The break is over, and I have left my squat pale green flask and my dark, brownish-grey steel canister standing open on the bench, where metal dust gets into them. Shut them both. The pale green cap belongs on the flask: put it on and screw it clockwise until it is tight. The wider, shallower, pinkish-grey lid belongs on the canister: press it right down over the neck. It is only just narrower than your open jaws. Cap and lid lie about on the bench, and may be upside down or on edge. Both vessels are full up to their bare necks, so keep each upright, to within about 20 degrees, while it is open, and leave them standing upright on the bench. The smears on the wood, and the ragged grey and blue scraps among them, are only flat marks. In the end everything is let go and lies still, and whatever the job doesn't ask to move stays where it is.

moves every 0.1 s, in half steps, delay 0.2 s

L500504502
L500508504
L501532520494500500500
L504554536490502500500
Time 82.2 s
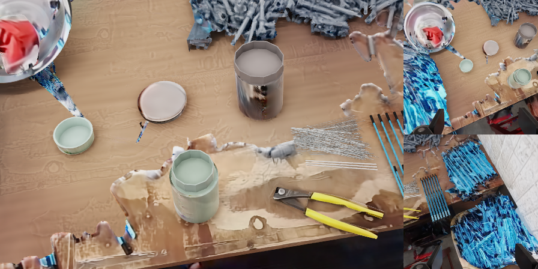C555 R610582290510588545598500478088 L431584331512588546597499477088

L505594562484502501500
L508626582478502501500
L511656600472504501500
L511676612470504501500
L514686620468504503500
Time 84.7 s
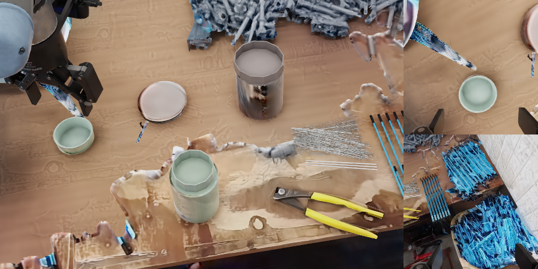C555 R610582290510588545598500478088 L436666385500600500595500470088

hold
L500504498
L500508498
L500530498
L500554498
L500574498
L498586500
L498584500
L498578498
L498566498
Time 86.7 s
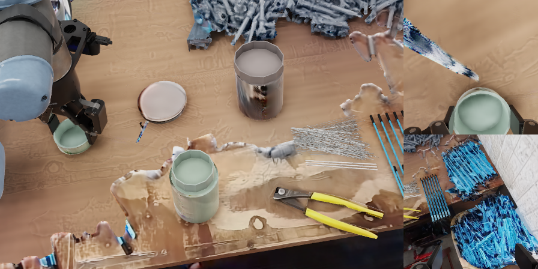C555 R610582290510588545598500478088 L436685385500600500595500470065

R496500500 L500500498500498500460
R492502502500500502500 L500496498
R468508509501498512500 L502482496498498498490
R447514514501496522500 L504466494496498496490
R403524528502492538500 L513442481485498489490
R368532538502488552500 L523424473477496483490
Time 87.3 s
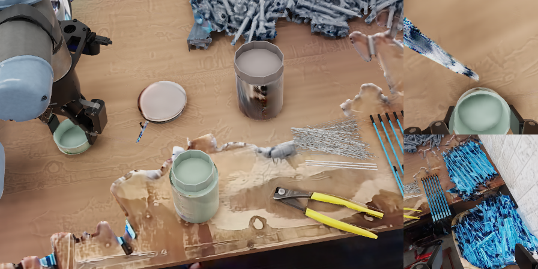C555 R608582291508589546598502478088 L436685384500600499595499470065

R336540548501484564500 L538412452461492472490
R312544555499482572500 L551406436448488462490
R298546557498480578500 L564402421436482451490
R292546558494478580500 L574398410427478445490
R288546558490476581500 L581390400419470440490
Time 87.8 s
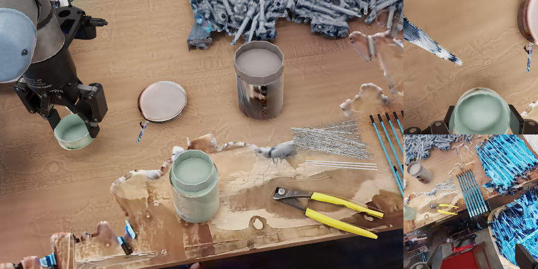C555 R585588298478586546594532485088 L441673378514597481595482475065

R288546556488472579500 L589386392413466434490
R288546556484470577500 L597378385407456432490
R288548554481468575500 L601370381401450429490
R290548554477466573500 L607362379395440431490
R290548554475464573500 L608358377391434431490
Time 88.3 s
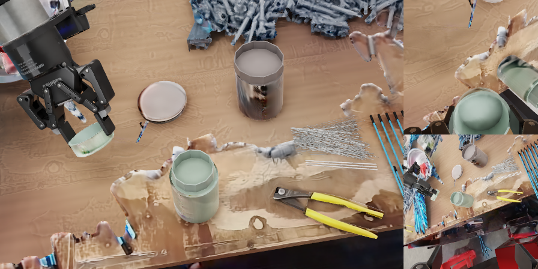C555 R553595307439571535574567494088 L455657361549570448584447507065

R292546552473462569500 L610354377387428435490
R296546549471460567500 L612354377383424439490
R312544545473460559500 L613354379381420445490
R328538542474462553500 L613354381380420451490
R367532532480470541500 L609360385380420459490
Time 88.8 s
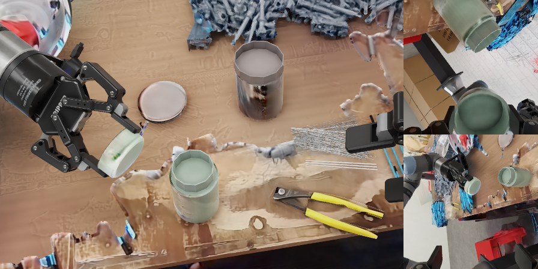C555 R522602316412546513546589495088 L472636341584513448550444566065

R401524523485476531500 L605366387380424467490
R437516513491484518500 L590386404395436475490
R462510508494490510500 L574406416409446480490
R480504503496494506500 L553436441435462487490
R490502502 L534458460456474492490
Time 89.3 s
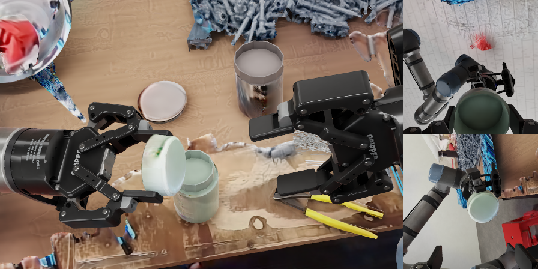C555 R505606320405530497531595492088 L488615325596475488510490599065

R494500500 L521476477474484495490
L509488488486492499490
L506494494492496498490
L502498496
hold
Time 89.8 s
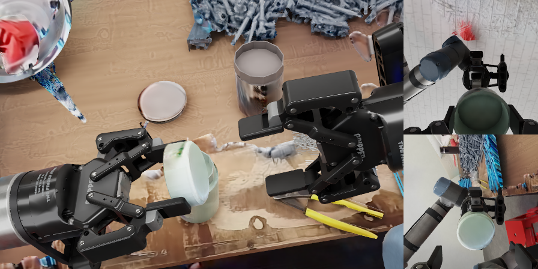C555 R504606320404529496529595491088 L492610320596471503499509600065

hold
hold
hold
hold
hold
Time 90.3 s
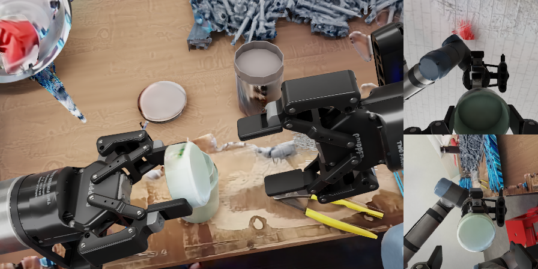C555 R504606320404529496529595491088 L492610319595471504499510599065

hold
R496502500
R490502498
R464508496500502498500
R438516493500502496500
R426522491
R420524492
R426524493
R434522495
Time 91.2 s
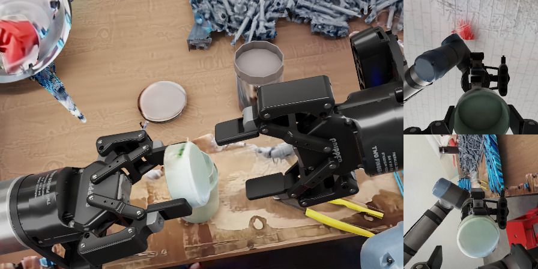C555 R497608319405530497530595491088 L492610319596471504499510599065

R452516498
R466512500
R478508499500500500460
R486506501500500500460
R492504500500500500460
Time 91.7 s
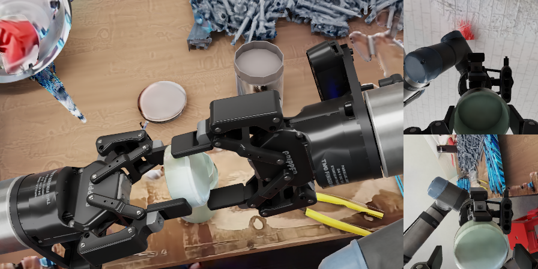C555 R489610319405531497531595491088 L492610319596471504499510600065

R496502500
R498502500500500500460
R504502498502498500460
R510504496502498500460
R508504496502498500460
